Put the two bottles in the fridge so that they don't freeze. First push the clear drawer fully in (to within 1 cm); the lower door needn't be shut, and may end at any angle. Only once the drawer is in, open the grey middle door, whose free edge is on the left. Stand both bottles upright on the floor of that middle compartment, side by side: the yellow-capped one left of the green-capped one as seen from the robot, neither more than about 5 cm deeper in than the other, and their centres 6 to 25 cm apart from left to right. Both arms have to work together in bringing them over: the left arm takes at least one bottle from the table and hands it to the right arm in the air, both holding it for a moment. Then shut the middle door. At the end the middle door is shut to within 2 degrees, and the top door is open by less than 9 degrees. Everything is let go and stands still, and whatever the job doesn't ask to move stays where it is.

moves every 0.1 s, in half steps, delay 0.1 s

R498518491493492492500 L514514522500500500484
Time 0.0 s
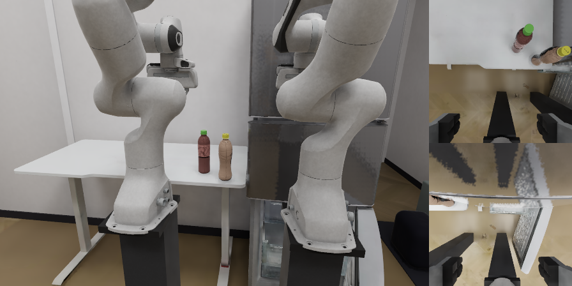C516 R582533499499600497599501487079e568445387 L458532516499600500599501487079e445446402

R493534483488484484500 L528528544500500500484
R491544478486480481500 L538536555
R489558472480474477500 L549548568496500498507
R489564470479472476500 L555554577
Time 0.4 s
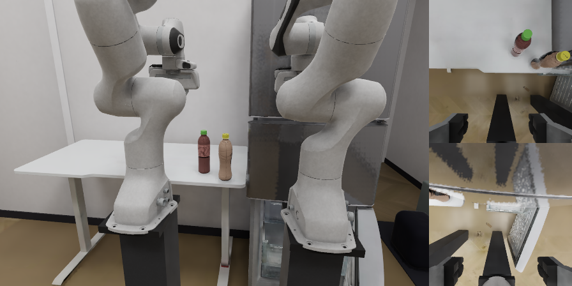C516 R582535497505600493600494493078e568445388 L460534520499600503599502486062e445444406

R492560473480474477500 L552552574494498500500
R492560473479472479500 L553554579494498500500
R493560474477472477500 L556556582494498500500
R494556476479474479500 L553552576494498500500
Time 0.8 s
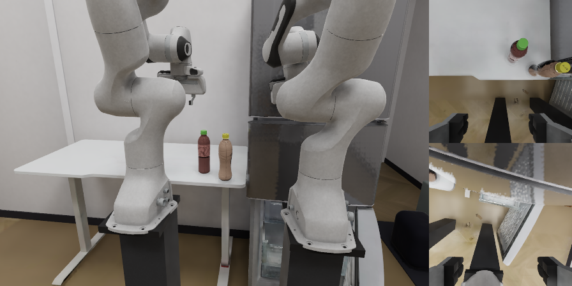C516 R580543493517597485598483506078e567443391 L466540529499600503599501486062e448440421

R494558476479472479500 L555554577494496500500
R494560476477470480500 L556556579494496500500
R494556478479472482500 L552552574496496498500
R493558477479472482500 L553554579
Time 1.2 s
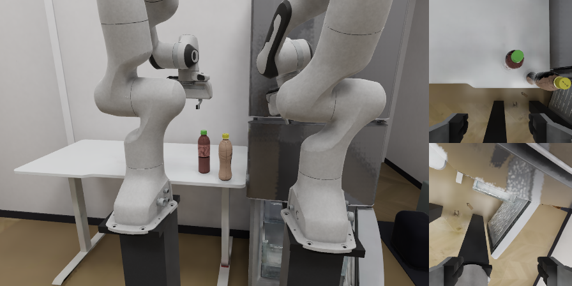C516 R579551490531592478594474523078e566442398 L474547540499600502599501486062e451439437

R493558477476470481500 L554556580
R493556480480472483500 L550554576
R491560478476468481500 L550560576
R493564477473464481500 L550566576496500498500
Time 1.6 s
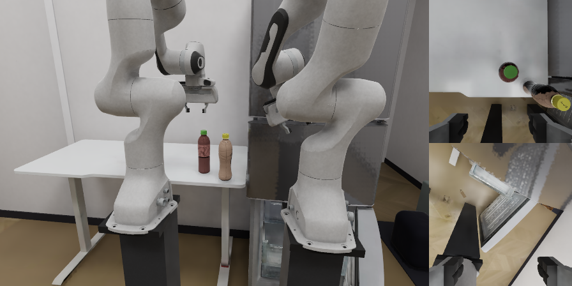C516 R579556487541587474588470537078e566440404 L479552549500600502599500486062e453440449

R494554481478472484500 L539556559
R493558483477470486500 L532554549
R493562483474468486500 L527552540
R491568484473462484500 L521554530
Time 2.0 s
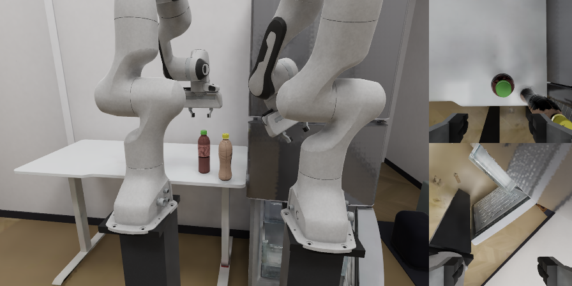C516 R578563484552580472578468553078e565439413 L484559556501600500599499485062e456443461

R490574485468458485500 L515558524
R488578489467456487500 L512562516
R486580496467456487500 L508564512
R486580502465456488500 L508548509
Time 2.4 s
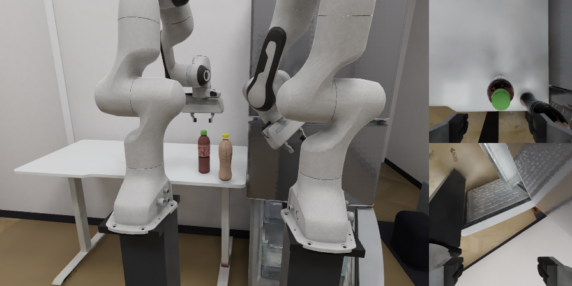C516 R578571482564572473562472573078e565440425 L486566558502600500599498486062e457446467

R483582505467456489500 L507532508
R484584506467456489500 L507518508
R485586508467456489500 L507510508
R485588510465456488500 L507508508
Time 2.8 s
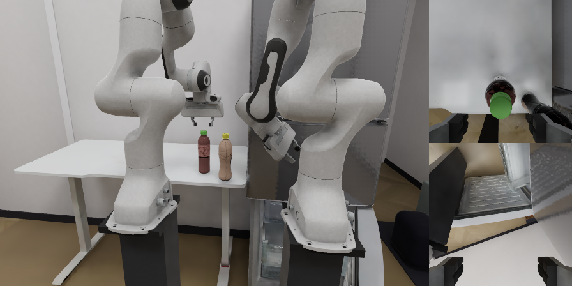C516 R577581482573565479541482589078e566443442 L486570559501600500599499486062e458447470

R486590512465456488500 L505508506
R486594515465456488500 L504508505
R490596516465456488500 L501506502
R492600518467454487500 L500504500
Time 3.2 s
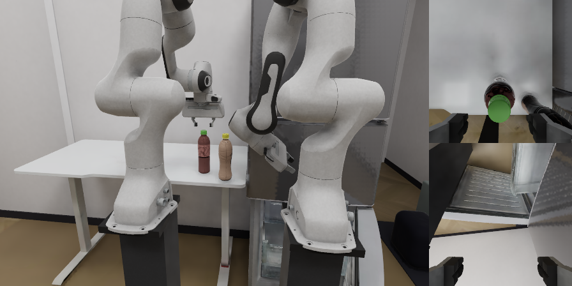C516 R574594483580559489516496599078e565452461 L486571559500600500599499486062e458448471

R495604518467452487500
R493608519467452487500
R493612519467452487500
R493614519470452487500
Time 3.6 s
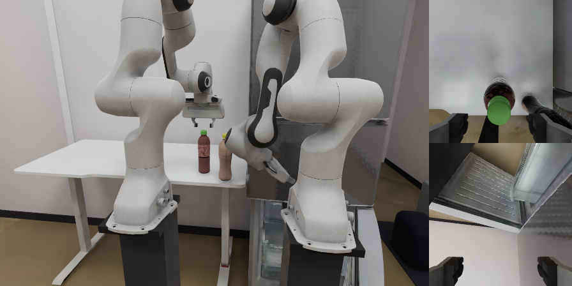C516 R573607485584555501492510599078e562464475 L486571559500600500599499486062e458448471

R495616518472450487500
R496592514479464489500
R498592513479464489500
R496594517478462487500
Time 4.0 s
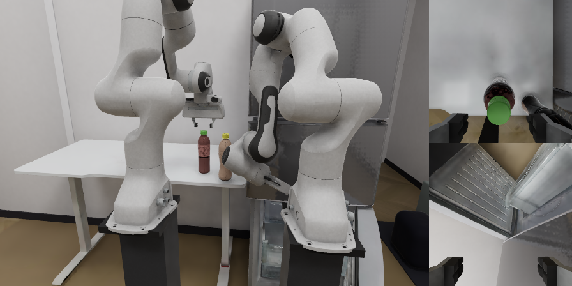C516 R572620487584553512473521594078e557477485 L487571559500600500599499486062e458448471

R498580515482466489500
R499588514482464489500
R498596513482462489500
R499590514484466490500
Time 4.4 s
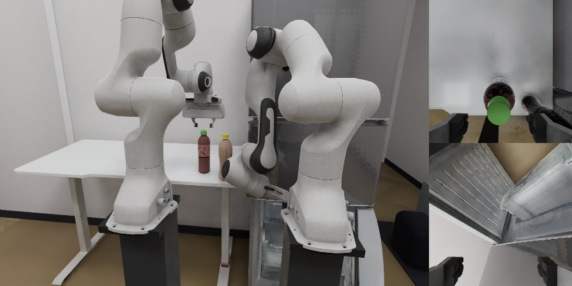C516 R571631489582552523458529586078e553488490 L487571559500600500599499486062e458448471

R499598514485464489500
R499604514485464489500
R499604514485464489500
R499610514485464489500
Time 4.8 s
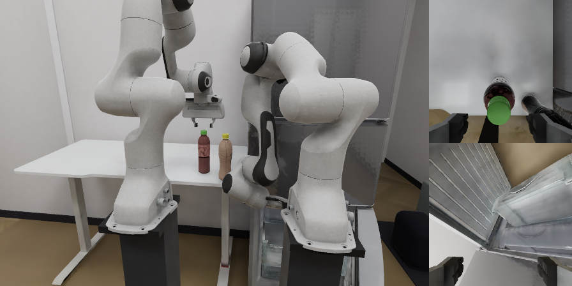C516 R570643491579552532445536576078e548500493 L487571559500600500599499486062e458448471

R500612516485462489500
R500616516485462489500
R502590511489472491500
R501592510491472492500
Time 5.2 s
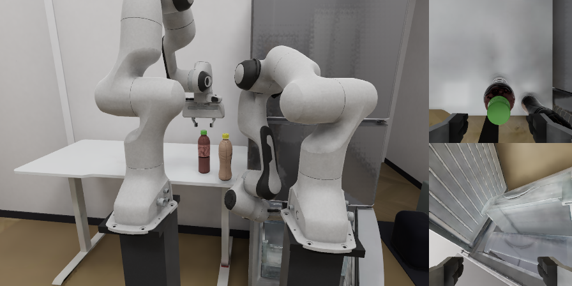C516 R570657492574553541435542563078e544513494 L487571560501600500599499486062e458448471

R501596513491470492500
R499604517489464494500
R501588513492472494500
R502594511492470494500
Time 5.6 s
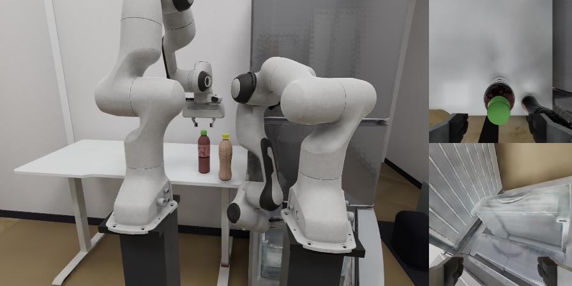C516 R569667494570553548429545554078e541523493 L487571560501600500599499486062e458448471

R499600514492468494500
R497610518491464492500
R499590511492472494500
R502594517495470494500
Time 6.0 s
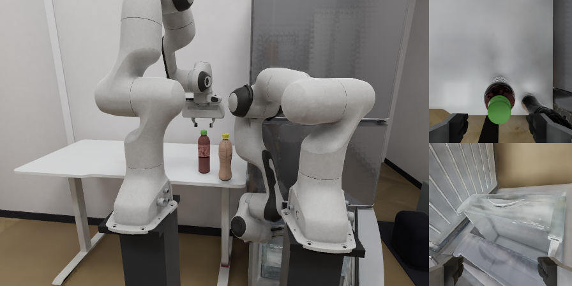C516 R569678496564553556423549542078e539534491 L486571559501600500599499486062e458448471

R501596526496466493500
R501598531498464491500
R504586544502468490500
R508572557506472492500
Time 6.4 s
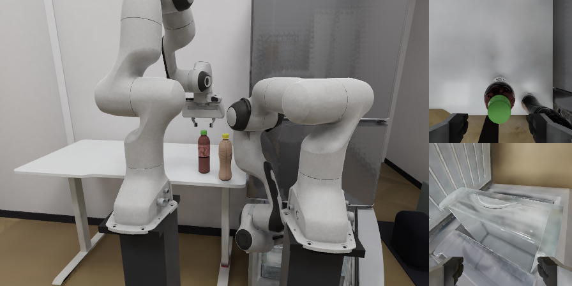C516 R569689500557551564420551530078e538544487 L486571559501600500599499486062e458448471

R507552560506476492500
R509534559503480492500
R508522554502486493500
R507516550499490493500
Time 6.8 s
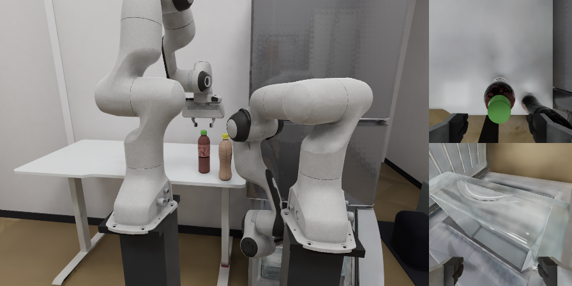C516 R570694508552547572419553524078e538552485 L486571559501600500599499486062e458448471

R508514554499492493500
R509512559498492494500
R511512573498492494500
R513512584498494494500
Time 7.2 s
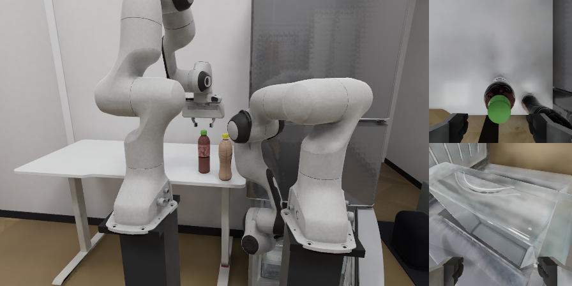C516 R572694516551545574420555522078e539552485 L486571559501600500599499486062e458448471

R514510594498492494500e543514513
R515510602498492494500e550514517
R516508597498494494500
R515508590496494495500
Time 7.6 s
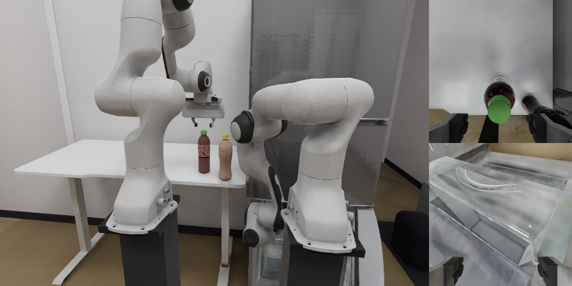C516 R573693528550543575421557520078e542552486 L486571559501600500599499486062e458448471

R513508569497494497500
R509506556499494496500
R507506544498494494500
R506508540498494494500e528512505
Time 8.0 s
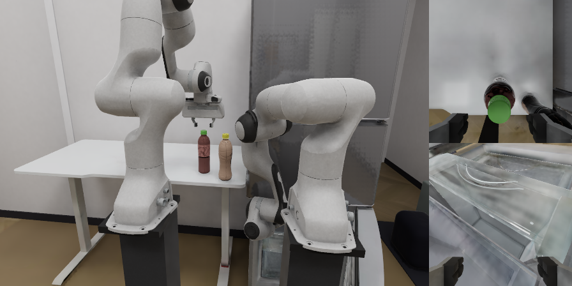C516 R575692539550542576421559519078e546552488 L486571559501600500599499486062e458448471

R506510532496494495500e531512505
R507510529497494497500
R507510526
R506508524
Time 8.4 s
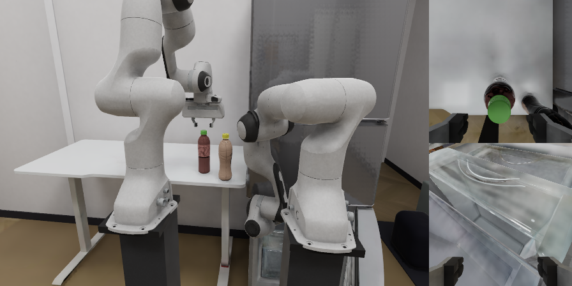C516 R575691542549541577422560517078e548552489 L486571559501600500599499486062e458448471

R504510520497498497500
R504508520499496496500
R506508522499496496500e528512502
R505510517e527512503
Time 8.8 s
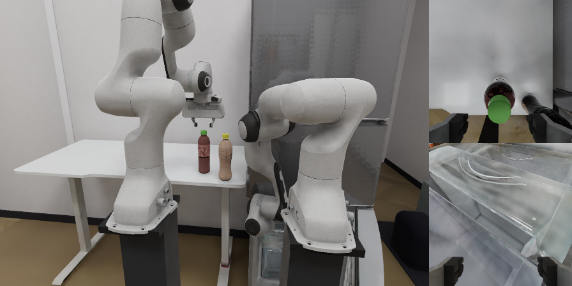C516 R575690544549541577422561517078e549552489 L486571559501600500599499486062e458448471

R505510514
R505510509
R504510505
R503510503
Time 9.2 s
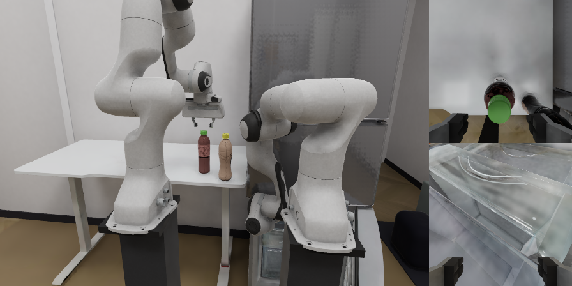C516 R576690546548541577422561516078e551552490 L486571559501600500599499486062e458448471

R501510502
R503510500
R502510499
R502508499
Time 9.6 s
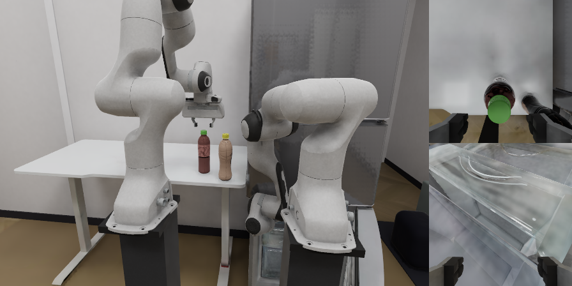C516 R576691547548541578423562516078e552553490 L486571559501600500599499486062e458448471

R503508497
R503506497
R503506497
R503506497
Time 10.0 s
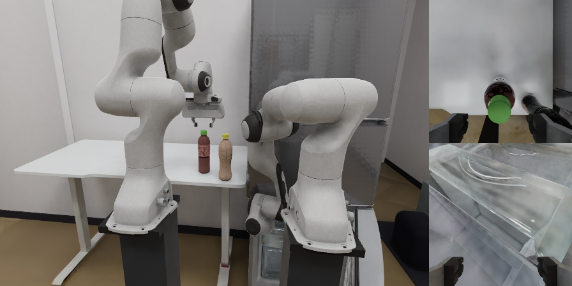C516 R576691547548540578423562516078e552553490 L486571559501600500599499486062e458448471

R503504497
R503504497
R499502477 L501516502
R496500459 L500532503
R485490428 L501548504
R475474408501502502500 L501560507
R454442396503510503500 L502550509
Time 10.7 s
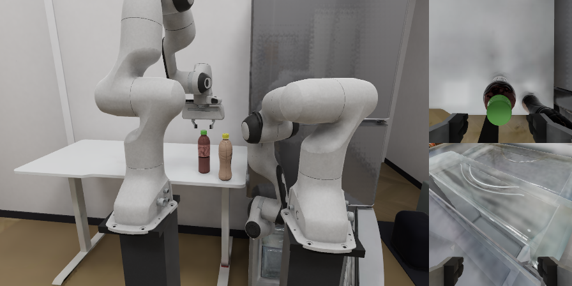C516 R575693540549541577424563515078e551553489 L486574559501600499599499486062e458449473

R439410394507518505500 L501536510
R428374400507524505500 L501520510
R422350406507526505500 L501508513
R423334413505526503500 L501504513504500502495
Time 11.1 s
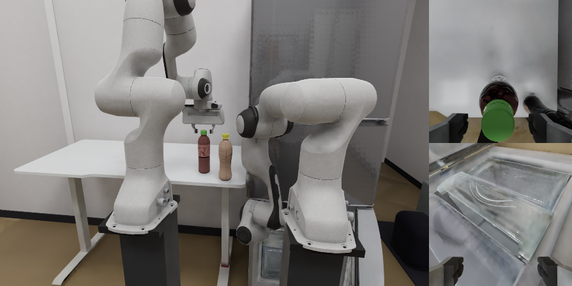C516 R567688528554539574425562523078e546548489 L486578558501600499599499486062e459450475

R430326415507524502500 L499504511501498502495
R436322418507524502500 L499506508501498502494
R441322418507522502500 L501506507
R446320420508520501500 L501504504501498502495
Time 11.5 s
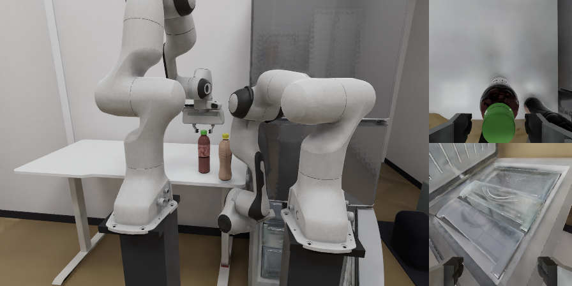C516 R554671519563538568428561533078e539532491 L486578559501600500599499485054e459451476

R448320423508518501500 L503502503500498500495
R449318427511518501500
R452318433513516502500e462338459
R456316440515516502500e468336451 L503498497500500500460
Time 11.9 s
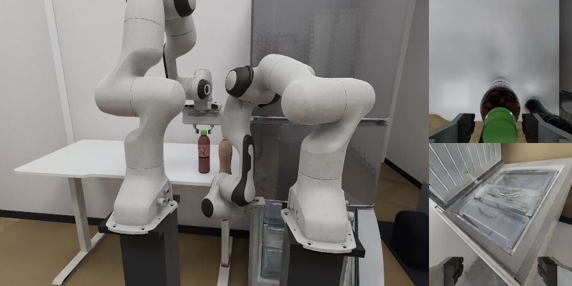C516 R543651512570537561432559542078e535516490 L486579560500600500599500486048e459451477

R458314446518516503500 L502498496500500500460
R462310456522518504500 L502498496500500500467
R467310465525520504500 L500498497500500500472
R472312474527522506500 L500498497500500500472
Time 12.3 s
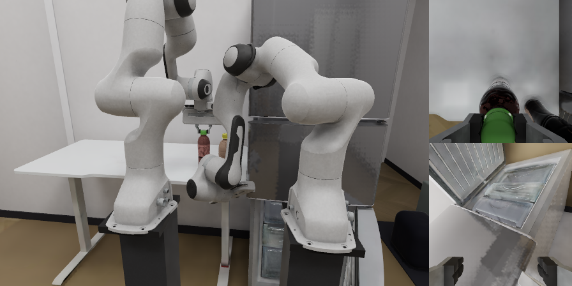C516 R532627509576534556436554554078e533497485 L486579560500600500599500486029e459451477

R475314477529522506500 L500498497500500500472
R479316482531524508500 L500478497
R481320482532524506500 L499458498
R487322488534526508500 L480422504
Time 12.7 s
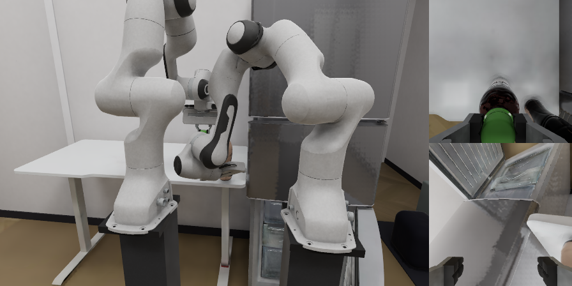C516 R524606510580530551441546566078e534483479 L487579560500600500599500486029e459451476

R489326494535528509500e520384413 L458388510
R495332504535532512500e525394417 L435356520
R498334515533534513500 L419338523
R499346533531538518500 L409334524
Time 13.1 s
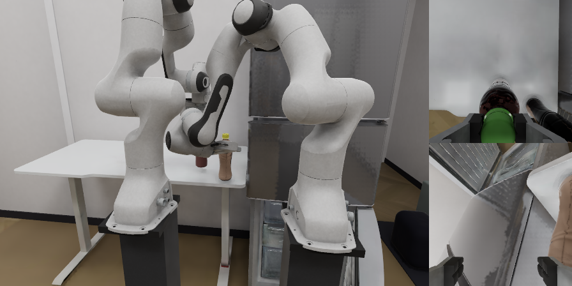C516 R519580516586528542450531581078e538469470 L480566563499600500599501488029e457447470

R503358546531542520500 L408336522
R511378567527544524500 L411342520
R515396583522544526500 L417348520499504496490
R517418595517544528500 L419350520499504496490
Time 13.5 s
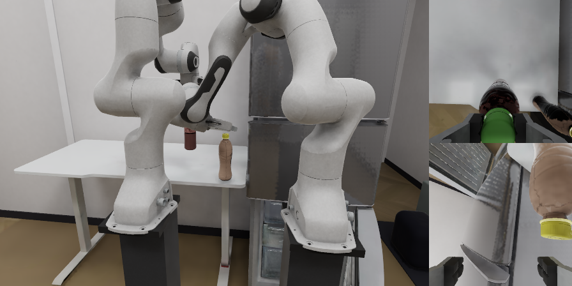C516 R519561529590534529465514593078e543462466 L467546567498600501599502489029e452443461

R516432600515542529500 L421350522499504496490
R511448597514536531500 L421350522499506496490
R504462592511532530500 L419348523498506494490
R492484555507520523500 L444386515498506494490
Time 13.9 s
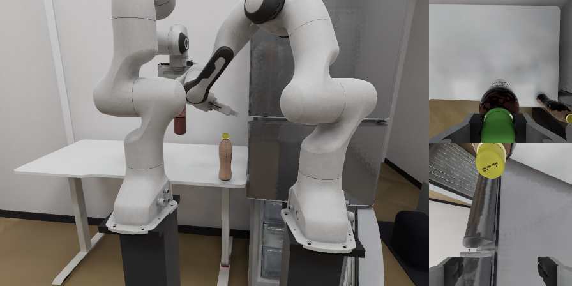C516 R523550548588545515482502598078e547462469 L454527571498600501599502489029e450442456

R485502519503512513500 L470424508498506494490
R478512490501506507500 L491458502499506496490
R475516474 L503478497498506494490
R476512470 L505482496498506494490
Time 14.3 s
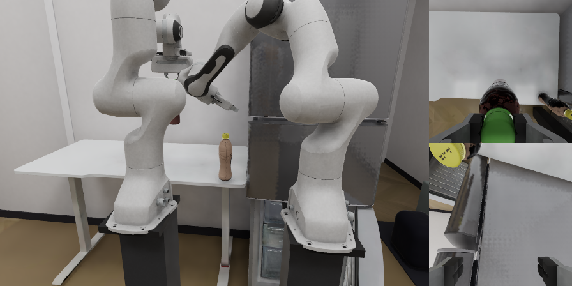C516 R524549554587549511487500599078e547464471 L450520573498600501599502489029e449441455

R479506470 L505480496498506494490
R483502475 L503480497499506496490
R493498483 L500482500
R504496489 L499486498
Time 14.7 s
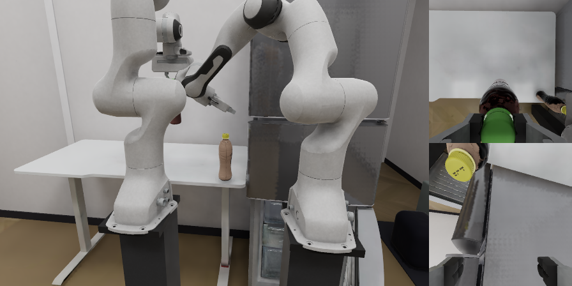C516 R520551551586550511487501599078e546465471 L451519573500600500599500486029e449441455

R510494494 L497492497
R512494495 L499498496
R509494495
R505496493
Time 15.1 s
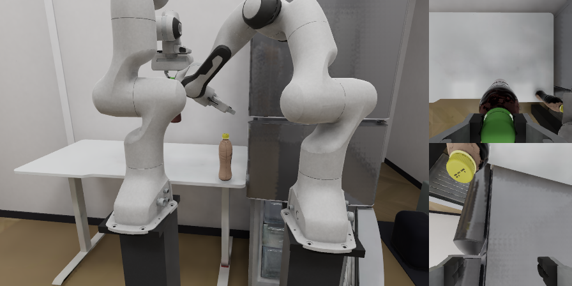C516 R521550551586550510488500599078e546464471 L450518573501600500599499486029e449441455

R502498496
hold
hold
hold
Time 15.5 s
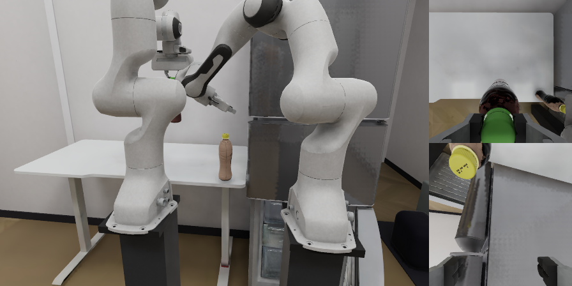C516 R522550550586549511488500599078e546463470 L450517573501600500599499486029e449441455

hold
hold
hold
hold
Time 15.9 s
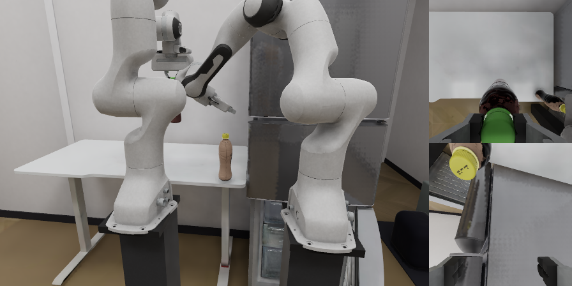C516 R521550550586550511487500599078e546463470 L450518572501600499599499486029e449441455

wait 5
R513524512502496493500
R529548527502494487500
R548562546504498489500
R561572558503502492500
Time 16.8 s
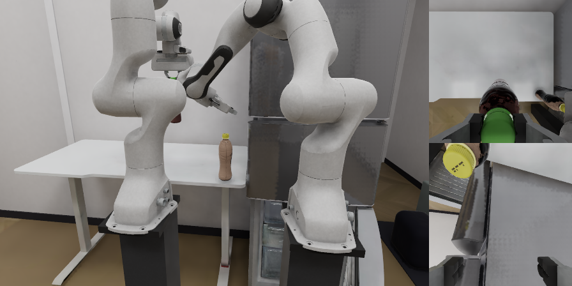C516 R524553552587548512486499599078e547465472 L450518572501600499599499486029e449441454

R566566557503508500500
R563556554504512505500
R554544537503512503500
R547538523501510502500
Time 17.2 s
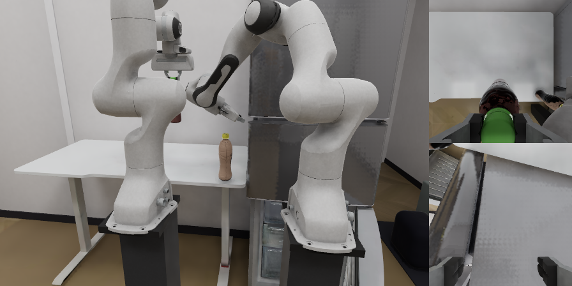C516 R534561557587549509491499600078e549468476 L450518572501600500599499486029e449441454

R536534511499508498500
R531534502497506497500
R522530491
R515526484
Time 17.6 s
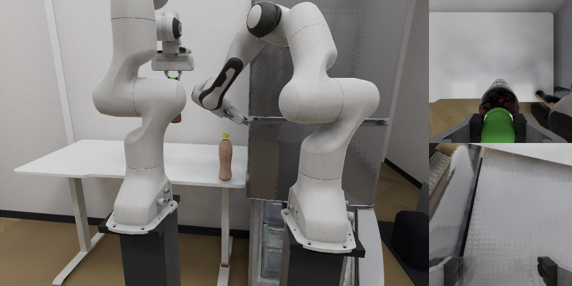C516 R541566558587549504495500600078e551469478 L450518572501600500599499486029e449441454

R507518478
R500510473
R497504463
R493498456
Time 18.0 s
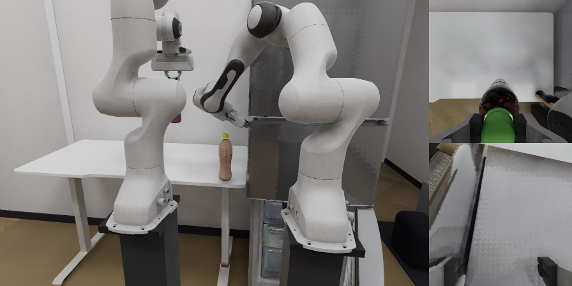C516 R541569555587549503496500600078e552469478 L450518572501600500599499486029e449441454

R493494440
R493492432
R493490416502494496500
R493490405500490494500
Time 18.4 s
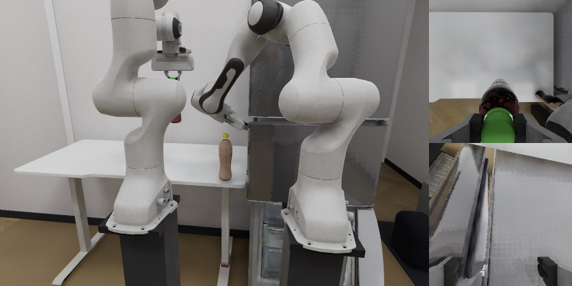C516 R540569547587549503496500600078e551466475 L450518572501600500599499486029e449441454

R493490389501486492500
R495490376502482490500
R497490367502480487500
R500488361504478486500
